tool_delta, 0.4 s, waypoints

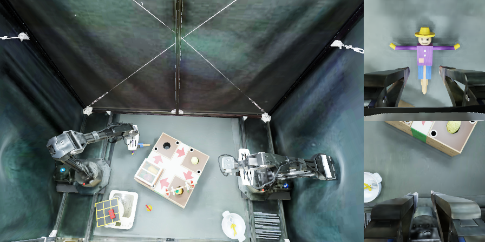R 275 959 208, -22 98 2, 3 -2 100, 17. L -238 1199 423, -1 100 0, -8 0 100, 45. Camera 1244, 2 90 43, 100 -3 0

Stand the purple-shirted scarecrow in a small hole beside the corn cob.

R500500500500500500501 L498498534500500500499
